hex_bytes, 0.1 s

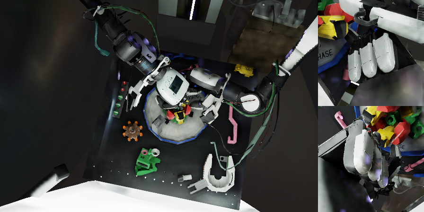R 22 1071 321, 0 99 16, -81 -9 58, 90, tips 13 131 73, 16 14 81, 16 74 8, 35 72 0, 52 73 -14. L 95 1117 321, -31 95 -8, -68 -16 71, 37, tips 33 -100 69, 30 -37 71, 21 -72 11, 36 -69 -3, 50 -67 -14. Camera 1182, 0 97 25, 100 0 0

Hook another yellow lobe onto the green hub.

81980A7E48008008000008008008008008008008008008008008008008008008008008008008008008008B0800800800800800800800800800800800800800800800
